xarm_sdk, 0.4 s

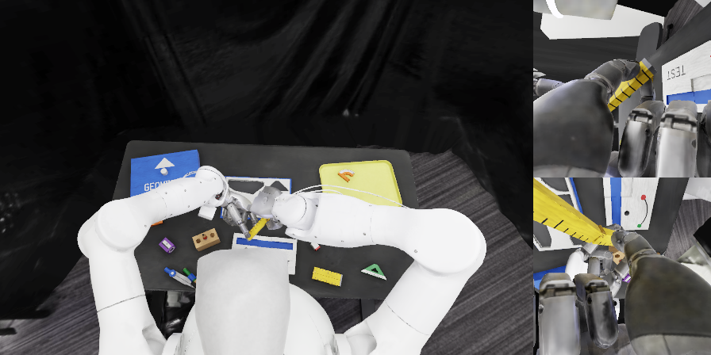R 382 -25 228, 6 -3 -100, -77 -64 -3, 30, tips -45 -78 198, -44 -115 198, -22 -77 99, -3 -78 93, 16 -85 82. L 347 19 160, -90 -30 -32, 42 -36 -83, 8, tips -43 83 193, -45 99 192, -28 75 100, -8 77 94, 9 86 86. Camera 78 -28 1154, 43 -1 -90, -1 -100 0
right.set_servo_cartesian([381.5, -24.9, 227.9, -178.5, -3.7, -50.6])
right.set_gripper_position(263)
right.move_thumb(-45.1, -77.6, 198.4)
right.move_index(-43.9, -114.8, 198.2)
right.move_middle(-22.3, -77.2, 98.6)
right.move_ring(-2.7, -78.1, 93.0)
right.move_little(15.9, -85.0, 82.5)
left.set_servo_cartesian([347.1, 19.3, 160.3, -110.9, 26.6, 98.9])
left.set_gripper_position(75)
left.move_thumb(-43.0, 83.2, 192.5)
left.move_index(-45.1, 99.3, 191.8)
left.move_middle(-27.6, 74.9, 99.9)
left.move_ring(-7.8, 76.8, 94.1)
left.move_little(9.4, 86.0, 86.2)

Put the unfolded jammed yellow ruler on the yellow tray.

right.set_servo_cartesian([382.5, -25.7, 218.5, -179.2, -3.8, -51.1])
right.set_gripper_position(254)
right.move_index(-44.0, -115.2, 198.3)
left.set_servo_cartesian([347.3, 19.4, 160.5, -110.9, 26.6, 98.9])
left.set_gripper_position(0)
left.move_thumb(-43.3, 82.8, 192.8)
left.move_index(-45.1, 99.2, 191.7)
left.move_ring(-7.8, 76.8, 94.2)
